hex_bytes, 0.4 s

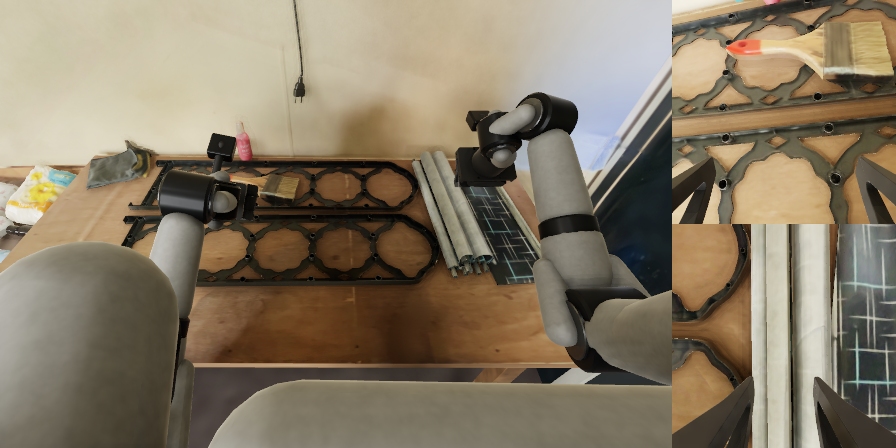R 274 440 542, -3 88 48, 100 1 4, 38. L -223 449 502, -12 67 74, 98 21 -3, 89. Base. Camera 579, 0 72 69, 100 0 0

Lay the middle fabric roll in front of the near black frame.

80080080080080080094C80080080080080080002B90A80B800
